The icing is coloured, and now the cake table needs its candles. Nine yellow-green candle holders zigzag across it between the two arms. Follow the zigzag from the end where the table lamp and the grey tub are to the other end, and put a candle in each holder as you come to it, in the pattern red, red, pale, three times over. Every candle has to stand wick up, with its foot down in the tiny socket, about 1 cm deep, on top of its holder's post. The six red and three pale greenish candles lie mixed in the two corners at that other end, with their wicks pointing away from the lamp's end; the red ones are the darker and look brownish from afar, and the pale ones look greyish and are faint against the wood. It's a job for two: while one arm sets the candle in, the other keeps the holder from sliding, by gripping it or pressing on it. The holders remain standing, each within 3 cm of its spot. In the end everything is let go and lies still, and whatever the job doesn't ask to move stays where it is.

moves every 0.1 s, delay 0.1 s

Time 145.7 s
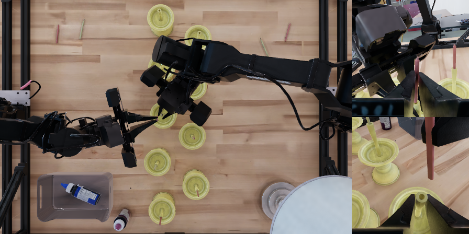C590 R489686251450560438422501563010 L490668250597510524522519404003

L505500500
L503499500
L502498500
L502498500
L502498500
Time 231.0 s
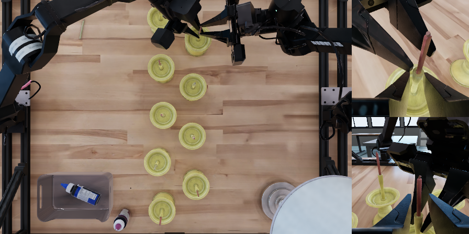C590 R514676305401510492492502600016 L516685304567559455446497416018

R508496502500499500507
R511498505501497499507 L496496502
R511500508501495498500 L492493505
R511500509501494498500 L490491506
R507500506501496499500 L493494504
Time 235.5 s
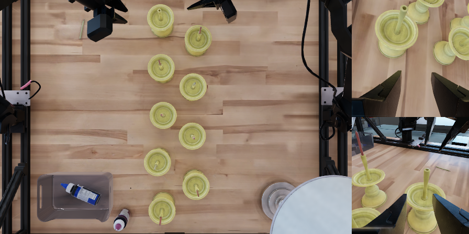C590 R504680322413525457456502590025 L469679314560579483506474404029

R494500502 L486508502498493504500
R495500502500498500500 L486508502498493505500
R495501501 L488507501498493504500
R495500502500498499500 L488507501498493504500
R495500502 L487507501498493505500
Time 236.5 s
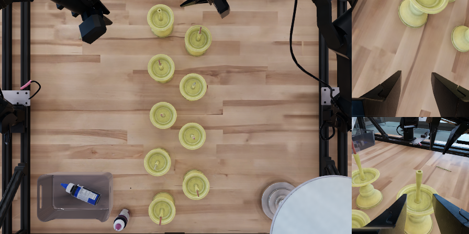C590 R500681324416527453452502587025 L456686315551586491533472410029

R496500502 L486508501497492505500
R496499502501498500500 L487507501498492505500
R497500501501498500500 L487507502498491505505
R497500501501498500500 L487508502497490506505
R497500501500498499500 L486508501497490506500
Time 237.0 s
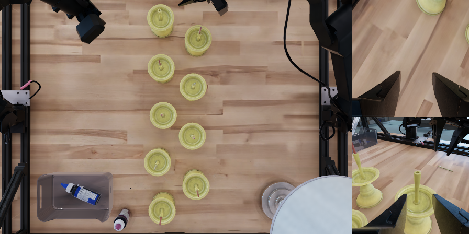C590 R498681325418528450449502586025 L450689316544590495547472416032

R497500501 L489506500498493505500
R498500501501498500500 L489506501498492505500
L487507501497490506500
R499500500 L486508501497489507500
L486508501497488508500
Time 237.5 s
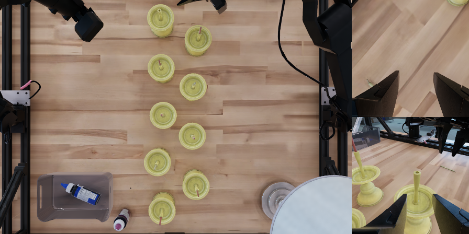C590 R498682325420529448446502584025 L444693316536593497562474426034

L487508501497489508500
L488507501497489507500
L493504501498493504500
L494504500498493504500
L493504501498492505500
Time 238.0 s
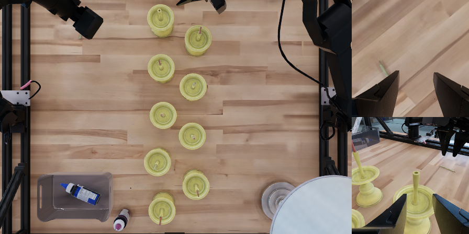C590 R497682325419528448446502584025 L439695317526597498576479439034

L492505500497491506500
L493504500498493505500
L494503500498493504500
L494503501498492505500
L494503501498492505500
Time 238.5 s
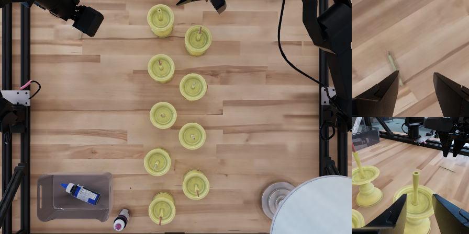C590 R497681325419528448446502584025 L435697317518598498585483450034

L495503500498492505500
L497502500498495503500
L497502500499495503500
L496502500498494504500
L495502500498492505500
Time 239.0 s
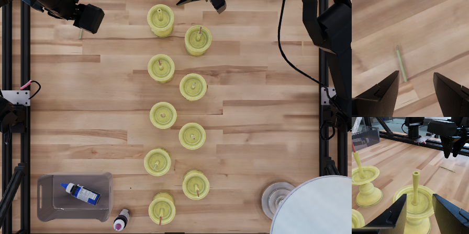C590 R497681325419528448446502584025 L433698317511599496591488461034

L495503500498492505500
L496502500498495504500
L497502501498494503500
L497502500498493504500
L496503500498492505500
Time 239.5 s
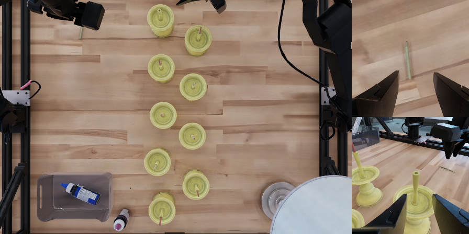C590 R497681325419528448446502584025 L431699317504600494596494472034

L496502500499493505500
L496501500499494504500
L497501501498494504500
L498501500499496502500
hold
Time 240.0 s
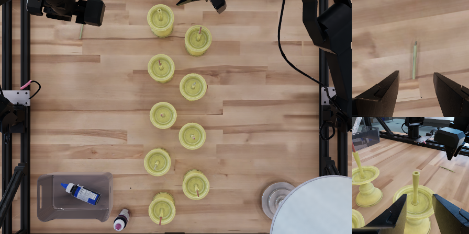C590 R497681325419528448446502584025 L429700317498600492599501483034

hold
hold
hold
R497501499 L500503500
R495502497500499499500 L500505500
R493503494 L500508500500501500492
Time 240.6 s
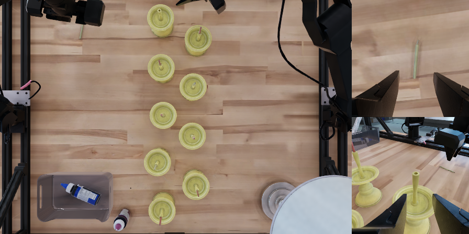C590 R497682325420528448446501584025 L429701317498600492599501484034

R492503494499499500500 L501510500500501500492
R492504494 L501510500499501500495
R493502495500499500500 L501508501500501500493
R494503495 L500508500500501500494
R494502495 L500507500
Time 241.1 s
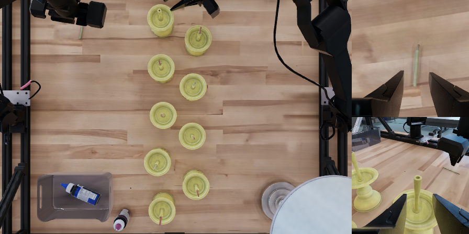C590 R493683322421529446444502583025 L429705318498600491599501483023

R495502496500499500500 L500506500
R496501497 L501505500
R496501497 L500505500
R496502497 L500505499500501500500
R496502497 L500505500
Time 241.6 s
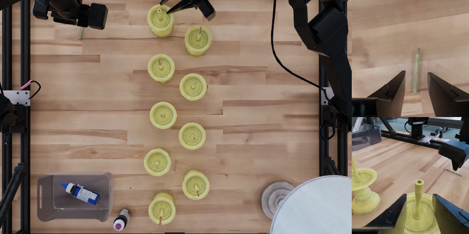C590 R491684320421529446444502583025 L429708318498600491598501482021

R497501498 L500504500
R497500498500499499495 L500504500
R497501497500499500495 L500504499
R496501497 L500504500
R496502497 L500504500
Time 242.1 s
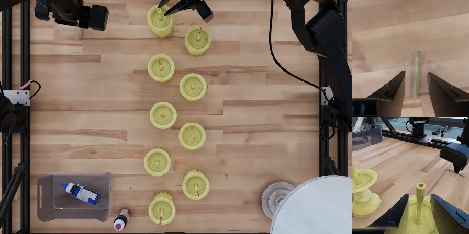C590 R489685319422529445443502582021 L429710318498600491598501481021

R497500498 L500504500
R497501498 L500504499
R497501497 L500504499
R497500498 L500503499
R498500498 L500503500
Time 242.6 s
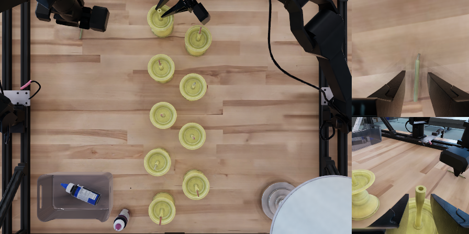C590 R488685318422529445443502582021 L429712318498600491598501481021

R499500499500500499494 L499502500500500501491
R499500500500500499494 L499501500500500501491
R499500500500500500487 L500501500500500500483
R500501499500500500490 L500501500500500500487
R500501499499500500495
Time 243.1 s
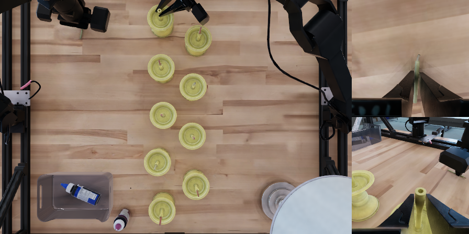C590 R487685318422529445443502582010 L430712317498600492598501481004

hold
hold
hold
R500500499500500500504
L500495500
L501489500501501499499
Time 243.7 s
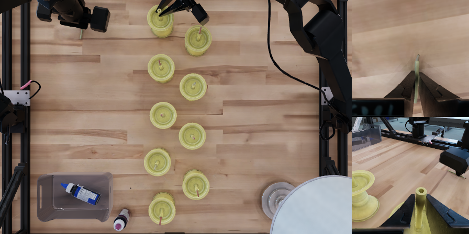C590 R487685317422529445443502582009 L430712317498600492598501481003

L506483502504504496499
L511478502506506493499
L516479501509509491499
L518482500511510489499
L520484501512511488499
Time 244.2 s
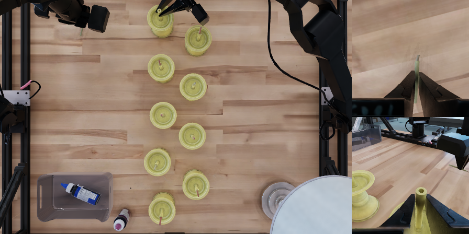C590 R487685317422529445443502582009 L434704318506600500596495472003

L520484501512512487499
L520484501512512487499
L520484500512512488499
L520484499512512488499
L521483500512512487499
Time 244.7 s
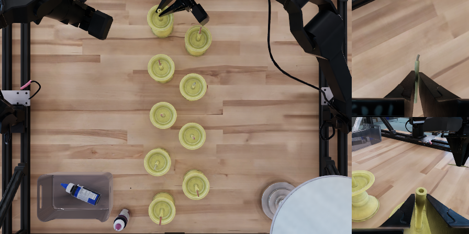C590 R487685317422529445443502582009 L444697318528595517586484451003

L521483500512512487499
L520483500512512488499
L520484500512512488499
L520483500512512488499
L520483499512512488499
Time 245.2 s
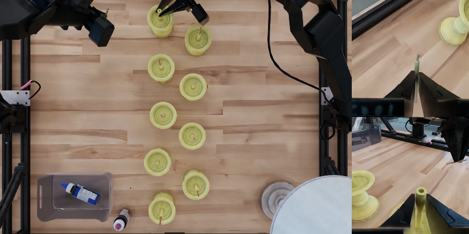C590 R487685317422529445443502582009 L454690318551582527570479431003

L520482499512512487499
L520483499512512487499
L520483499512512487499
L520483499512512488499
L520483499512512488499
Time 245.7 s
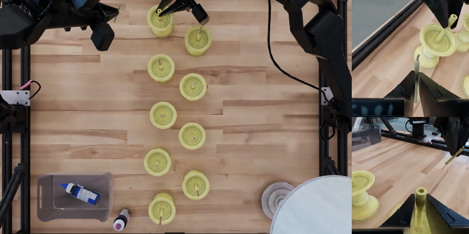C590 R487685317422529445443502582009 L464682318572563529550482415003

L520483499512512488498
L519484499512512488498
L519483499512512487498
L519484498512512488498
L518484498512512488498
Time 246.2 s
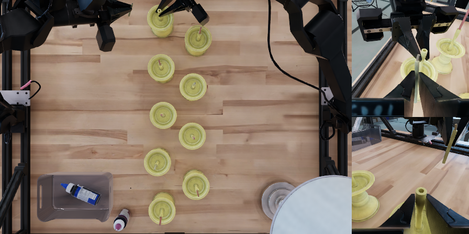C590 R487685317422529445443502582009 L474674318589541523528492404003

L517484498512512488498
L516484499512512487498
L516485499512512487498
L514488499511510489498
L513490499509509491498
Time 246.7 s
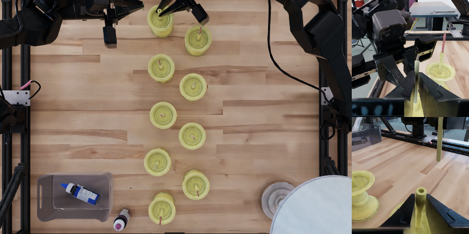C590 R487685317422529445443502582009 L482668317598518510508508401003

L512495499506506494498
L510499500504504496498
L506499499502502498498
L505499500
L505499500
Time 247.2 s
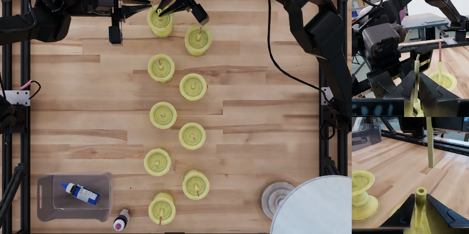C590 R487685317422529445443502582009 L486667317599510503502515401003

L506500500
L506500499
L506500499
L504499500
L503498500
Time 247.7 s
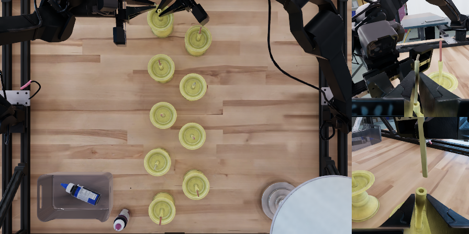C590 R487685317422529445443502582009 L489668317599510503501515401003

L502499501
L501498500
L501498500
hold
L500498500
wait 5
L503502501
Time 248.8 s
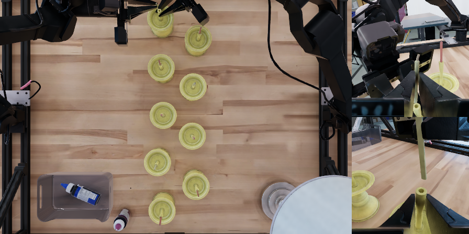C590 R487685317422529445443502582009 L489668317600510503501515401003

L505503502
L505504501
L504504502
L501504501
L498503500
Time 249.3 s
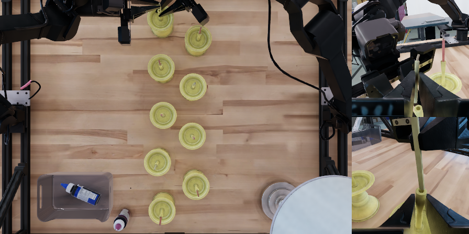C590 R487685317422529445443502582009 L491670318600509503501516401003

L498504498
L498504498
L497503498
L497504498
L498503498
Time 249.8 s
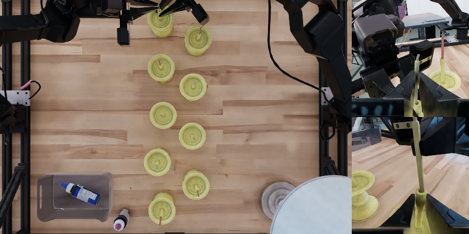C590 R487685317422529445443502582009 L490671318600509503501516401003

L499502498
L500503498
L500503497
L501502498498500500498
L501503500496500500498
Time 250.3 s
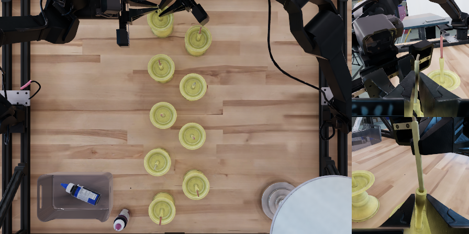C590 R487685317422529445443502582009 L490671317600509503502516401003

L501505501492500500499
L501505502491500500499
L501504502493501500499
L501503502495501500499
L501503502494500500499
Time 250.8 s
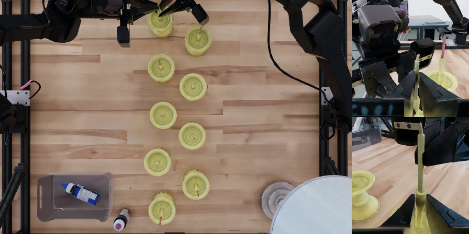C590 R487685317422529445443502582009 L490673318600509503502505400003

L501503502495500500499
L501503501497500500499
L500504501498500500498
L500503500
L500502500
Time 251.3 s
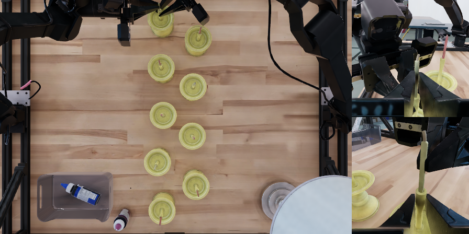C590 R487685318422529445443502582009 L490674319600508502502499400003

hold
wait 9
L501500500500500500516
L500499500500500500516
R500500501500500500515 L500499500500500500513
R500500501500501500515 L500497501
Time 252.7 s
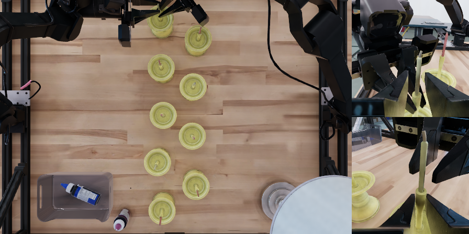C590 R487685317422529445443502582011 L491675319600509501502498400017

R500500501500501500511 L497497500500500500506
L494496500500500500505
R503499502 L489496500500500500505
R504498504 L488496500
R503499503 L491497500
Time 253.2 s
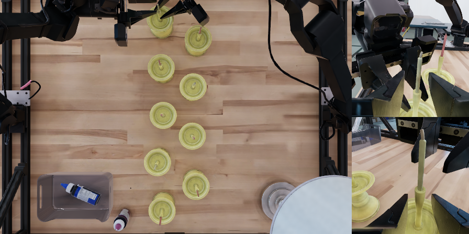C590 R487685318422529445443503582023 L488674319600509502502497400024

R505497504 L491497500
R507497505 L491496500
R507497505 L490496500
R507498505500500500505 L492496500
R506498504500500500505 L493497499
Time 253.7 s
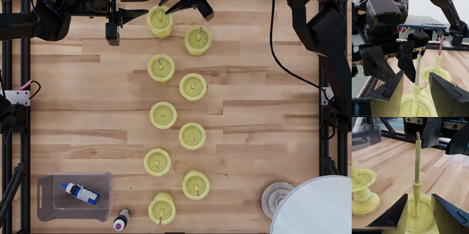C590 R490684320421529445443502582024 L483672319600509502502497400025

R505498503 L494497500
R505498504 L494498500
R503499502 L497498500
R503500501 L497498500501500500505
R503499502 L497497500501500500505
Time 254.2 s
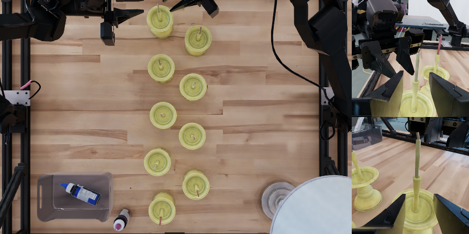C590 R493683322422529445443502582027 L481672319600509502502497400026

R503499502 L496497500
R504498504 L496498500
R503499502500501500500 L497498500
R503499502 L497498500
R503499503 L497497500
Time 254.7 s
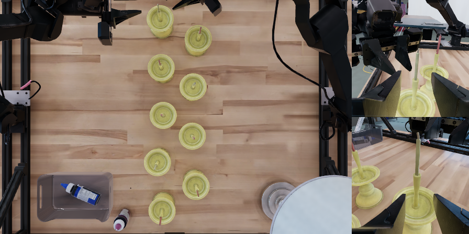C590 R495683323421529446444502583027 L479671319600509502502497400029

R503498503499501500500 L496498500
R502499502 L497498500
R503499502500501500500 L498498500
R503499502 L498498500
R503499501500501500500 L498498500
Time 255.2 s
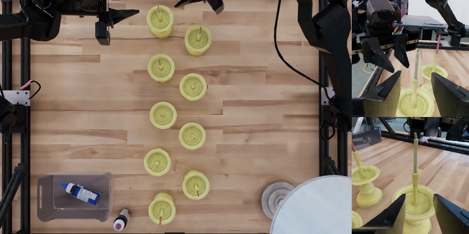C590 R496682324421529446445503583027 L478671319600509502502497400029

R502499501
R502500501
hold
hold
hold
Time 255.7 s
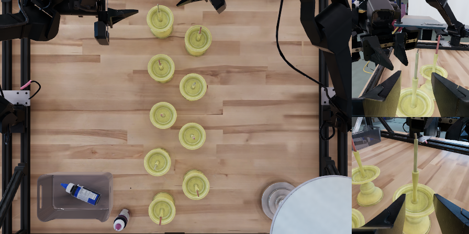C590 R497682325420529447445502584027 L478671319600509502502497400029

hold
hold
hold
hold
hold
